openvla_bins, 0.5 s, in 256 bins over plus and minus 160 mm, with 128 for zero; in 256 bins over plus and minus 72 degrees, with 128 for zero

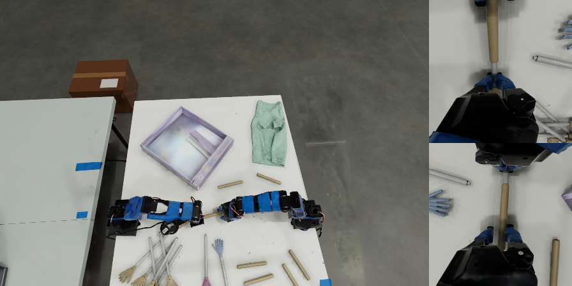R 30 268 852, -33 45 83, -30 -88 36, 24. L -74 297 843, -12 46 88, 24 87 -43, 8. Camera 911, 1 -47 -88

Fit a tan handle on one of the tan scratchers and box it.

131 113 115 129 128 126 56 128 128 128 128 128 128 0
